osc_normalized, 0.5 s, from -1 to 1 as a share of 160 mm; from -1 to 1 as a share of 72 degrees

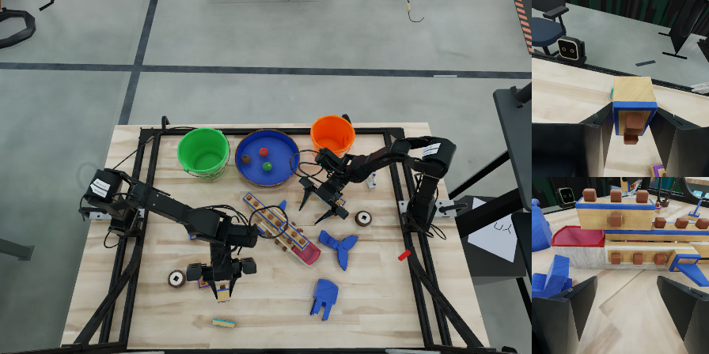R 27 -121 46, -64 64 -42, 70 71 3, 63. L -215 141 96, -85 -2 -53, -12 98 16, 31. Camera -297 9 1021, 43 1 -90, -1 -100 -2

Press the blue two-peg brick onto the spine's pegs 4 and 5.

[0.000, 0.000, 0.000, 0.000, 0.000, 0.000, -0.57, 0.114, -0.133, 0.021, 0.211, -0.026, 0.190, 0.62]
